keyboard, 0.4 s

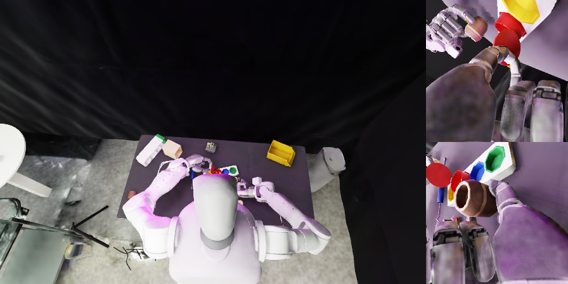R 125 1303 464, -50 25 83, 85 -3 52, 44, tips -48 -70 200, -47 -128 201, -25 -78 97, -4 -80 91, 14 -84 82. L -33 1282 545, 73 65 -23, 30 1 95, 12, tips -39 91 189, -40 113 191, -22 83 95, -3 85 90, 15 90 78. Camera 1357, -1 87 50, 100 1 0

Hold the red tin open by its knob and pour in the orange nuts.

R> d3 f1 s1 k1 e1 j1 x14 L> x6
